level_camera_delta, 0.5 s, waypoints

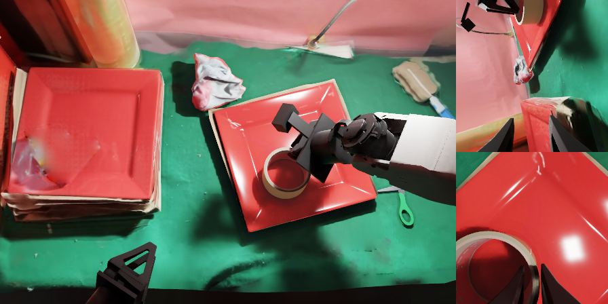R 126 884 318, -43 87 24, 48 0 88, 15. L -126 803 114, 48 40 79, -24 92 -32, 31. Camera 946, 0 94 34, 100 0 0

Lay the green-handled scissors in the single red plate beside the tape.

R498486502501500501517 L500502498500500500499
